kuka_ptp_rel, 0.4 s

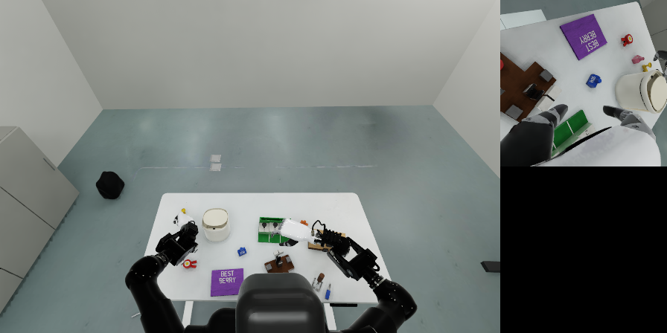R joints 44 -40 44 90 -115 7 32, 397 -74 151, -11 65 -75, 46 70 55, 42, tips -25 130 203, -31 186 213, -39 127 163, -60 130 156, -81 134 150. L joints -70 36 8 -64 98 -23 31, 526 384 30, -4 33 -94, 100 -6 -7, 38, tips 28 111 189, 30 184 200, 37 127 148, 58 132 141, 79 136 135. Camera -72 22 1126, 69 1 -73, -2 -100 -3

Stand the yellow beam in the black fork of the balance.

R: GRIP(45.6)
L: PTP_REL {A1 1.90, A2 -1.08, A3 0.42, A4 2.55, A5 0.91, A6 2.13, A7 -0.98}
L: GRIP(43.6)
